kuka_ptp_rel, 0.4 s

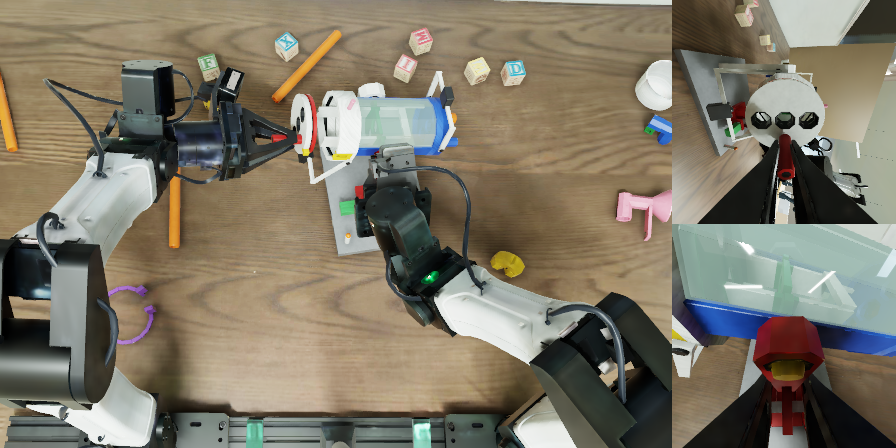R joints 37 93 34 26 25 15, 367 -59 100, 86 13 -49, 16 -99 2, 27. L joints -3 102 60 -5 71 -45, 381 75 181, 18 -95 -25, 5 -24 97, 13. Camera 40 33 856, 32 -3 -95, 0 -100 4

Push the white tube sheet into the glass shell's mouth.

R: GRIP(0.0)
L: PTP_REL {A1 -0.36, A2 -0.13, A3 -0.31, A4 1.01, A5 -0.29, A6 -0.86}
L: GRIP(0.0)
